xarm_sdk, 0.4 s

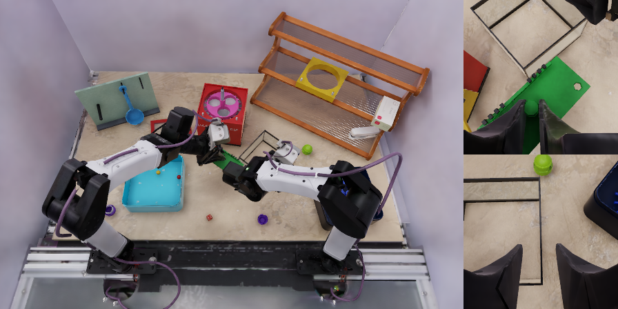R 263 -167 107, 69 -59 -43, -65 -76 -1, 37. L 299 16 137, 16 -86 -49, -99 -16 -4, 15. Camera -155 3 963, 48 -2 -88, 0 -100 2
right.set_servo_cartesian([262.7, -167.1, 107.1, -179.2, -64.6, -41.3])
right.set_gripper_position(350)
left.set_servo_cartesian([299.3, 16.2, 137.3, -175.4, -60.7, -84.8])
left.set_gripper_position(142)

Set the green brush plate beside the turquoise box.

right.set_servo_cartesian([262.7, -167.4, 107.3, -179.4, -64.6, -41.1])
right.set_gripper_position(361)
left.set_servo_cartesian([294.1, 36.9, 54.7, -176.2, -65.3, -99.0])
left.set_gripper_position(0)
